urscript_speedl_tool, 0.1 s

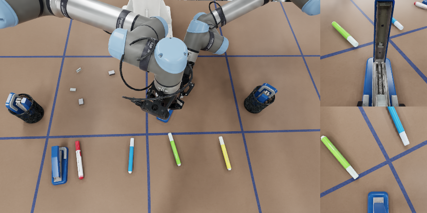R 47 674 310, 1 100 2, -91 0 41, 4. L 89 791 411, -29 71 -64, -91 1 42, 57. Camera 807, 4 91 42, 100 -5 0

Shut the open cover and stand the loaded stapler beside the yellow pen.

speedl(in_tool([-0.125, 0.002, 0.102, 0.03, -0.30, 0.00]), a=5) # right
rq_move(202) # right
speedl(in_tool([0.000, 0.000, 0.000, 0.00, 0.00, 0.00]), a=5) # left
rq_move(204) # left
